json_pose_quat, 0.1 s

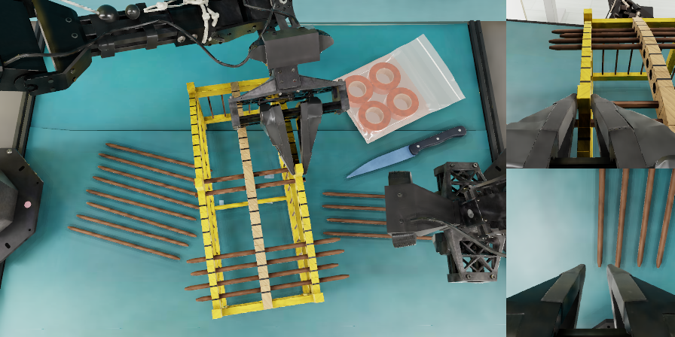R -48 -259 101, -2 3 -100, 100 -1 -2, 15. L 24 -50 190, -94 -15 -31, -16 99 -2, 9. Camera -135 6 694, 29 1 -96, 0 -100 -1
{"right": {"position": [-0.048, -0.259, 0.101], "rotation": [0.017, -0.712, -0.702, -0.006], "gripper": 0.015}, "left": {"position": [0.024, -0.050, 0.190], "rotation": [0.587, 0.058, -0.806, 0.052], "gripper": 0.009}}

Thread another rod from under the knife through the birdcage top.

{"right": {"position": [-0.047, -0.294, 0.059], "rotation": [0.016, -0.724, -0.690, -0.006], "gripper": 0.016}, "left": {"position": [0.024, -0.050, 0.179], "rotation": [0.577, 0.060, -0.813, 0.048], "gripper": 0.000}}
